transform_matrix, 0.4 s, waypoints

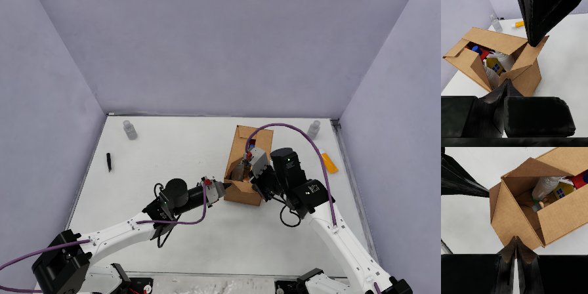R 275 -125 232, 48 56 -67, 77 -64 1, 0. L 283 -45 224, 45 -89 -8, -85 -40 -34, 0. Camera -86 -35 980, 56 2 -83, 2 -100 -1
right matrix: 0.425 0.766 0.482 0.275 0.519 -0.643 0.564 -0.125 0.742 0.010 -0.671 0.232; gripper: 0.000
left matrix: -0.270 -0.851 0.451 0.283 -0.218 -0.402 -0.889 -0.045 0.938 -0.338 -0.077 0.224; gripper: 0.000

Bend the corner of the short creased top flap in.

right matrix: 0.430 0.766 0.478 0.274 0.521 -0.642 0.562 -0.126 0.737 0.008 -0.676 0.230
left matrix: -0.263 -0.858 0.441 0.294 -0.228 -0.389 -0.892 -0.051 0.938 -0.335 -0.093 0.227
